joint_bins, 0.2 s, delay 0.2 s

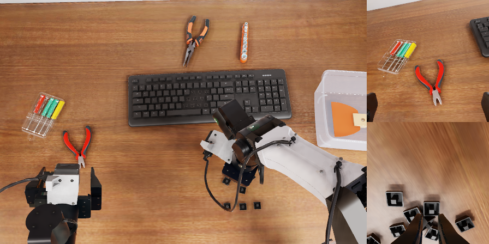R joints 31 96 53 -45 1 -30, 238 -113 35, 2 0 -100, 86 -51 1, 15. L joints -1 1 9 -32 -5 9, 214 263 134, 90 9 -43, 1 -98 -18, 94. Camera 27 35 897, 36 -2 -93, -3 -100 1

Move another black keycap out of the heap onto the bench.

127 134 129 129 128 125 41 128 128 128 128 128 128 255
